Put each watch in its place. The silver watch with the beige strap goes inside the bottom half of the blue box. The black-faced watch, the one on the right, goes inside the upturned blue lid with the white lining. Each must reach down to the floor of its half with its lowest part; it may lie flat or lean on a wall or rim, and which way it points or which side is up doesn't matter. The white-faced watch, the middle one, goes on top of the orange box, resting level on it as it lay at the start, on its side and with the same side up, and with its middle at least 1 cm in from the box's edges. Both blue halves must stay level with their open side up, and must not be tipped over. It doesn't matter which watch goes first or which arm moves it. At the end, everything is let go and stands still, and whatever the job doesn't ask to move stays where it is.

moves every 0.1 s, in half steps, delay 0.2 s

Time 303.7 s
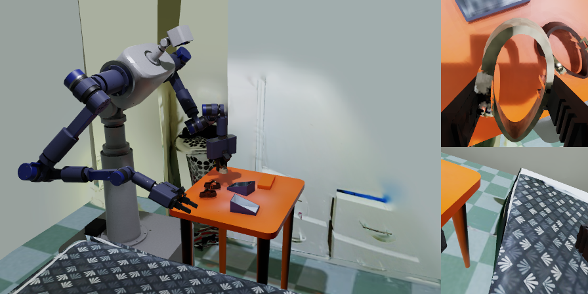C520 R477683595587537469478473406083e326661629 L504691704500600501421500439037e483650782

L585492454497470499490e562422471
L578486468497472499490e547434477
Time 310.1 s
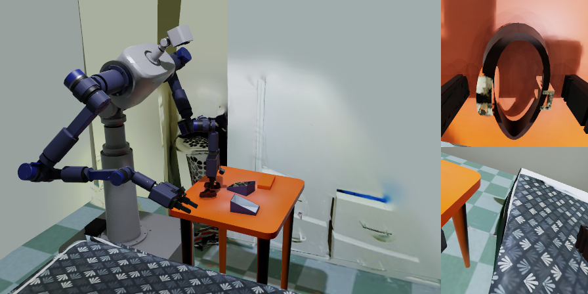C520 R477683595587537469478473406083e326661629 L492706696499600499488499401056e472654779

L500500500500500500492
L500500500500500500492
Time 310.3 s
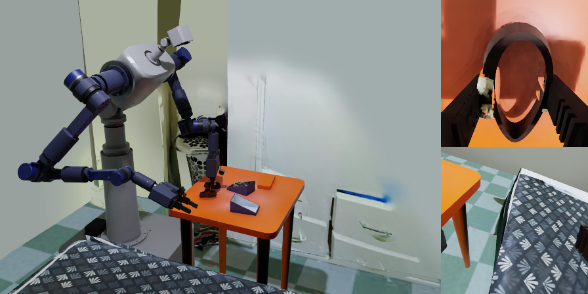C520 R477683595587537469478473406083e326661629 L492706696499600499488499401037e472654779

L500500500500500500493
L500452500
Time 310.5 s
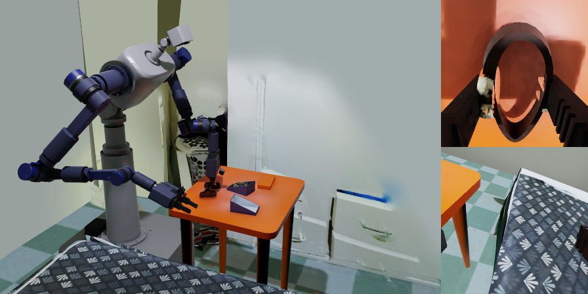C520 R477683595587537469478473406083e326661629 L492706696499600499488499401037e472654779

L500406500
L501388497e534470477
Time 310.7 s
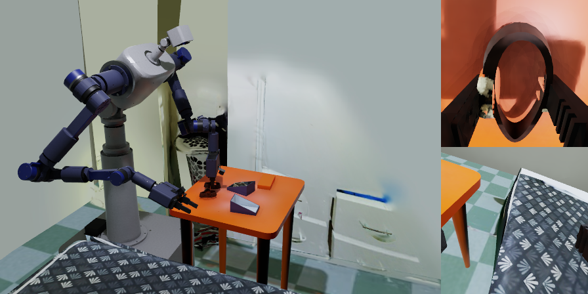C520 R477683595587537469478473406083e326661629 L492705696499600499488499401037e472653778

L500388500e538464476
L502434499
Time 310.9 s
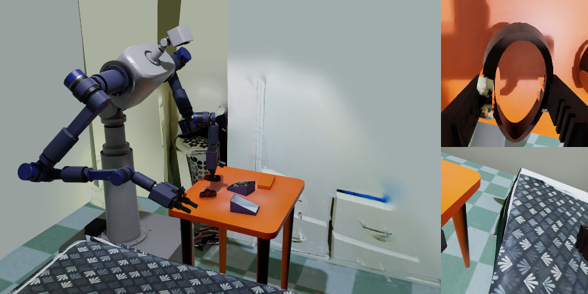C520 R477683595587537469478473406083e326661629 L492694697499600500488499401037e474651776

L501482497
hold
